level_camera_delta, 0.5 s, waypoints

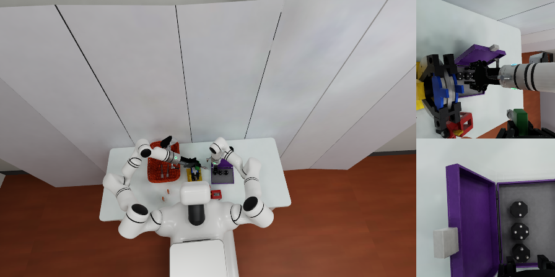R 45 1355 549, -1 100 0, 2 0 -100, 37. L -57 1119 476, 71 70 5, 70 -71 1, 15. Camera 1420, 0 87 50, 100 0 0

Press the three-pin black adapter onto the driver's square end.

R500546496501500499501 L500500500500500500485
